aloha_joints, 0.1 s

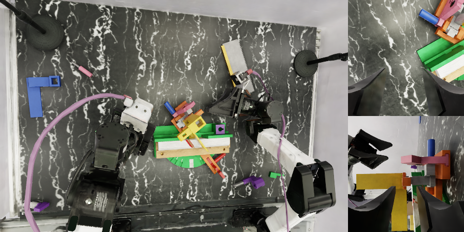R joints 8 140 74 65 -69 89, 446 -63 84, 20 98 -1, 1 -1 -100, 32. L joints -11 94 79 -38 15 5, 390 182 155, 51 -38 -77, -41 -90 17, 53. Camera 458 179 723, -6 -18 -98, 2 -98 18
[-0.198, 1.649, 1.373, -0.661, 0.267, 0.086, 0.58, 0.146, 2.435, 1.284, 1.133, -1.210, 1.545, 0.35]

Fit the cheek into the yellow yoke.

[-0.119, 1.624, 1.306, -0.557, 0.229, 0.071, 0.59, 0.146, 2.435, 1.284, 1.133, -1.210, 1.545, 0.35]
